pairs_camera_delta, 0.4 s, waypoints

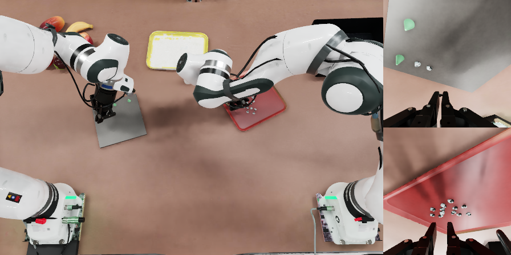R 218 -102 1094, 71 30 63, 7 -93 36, 19. L -365 -33 1062, -38 68 62, 72 64 -26, 8. Camera 1045, -1 -35 -94

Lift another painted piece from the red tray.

R: position x=+1 y=-2 z=+0 rotation rx=+0.7 ry=+0.3 rz=-0.2 grip=-1 | L: position x=+0 y=+2 z=+5 rotation rx=+0.4 ry=-0.4 rz=+0.1 grip=-8
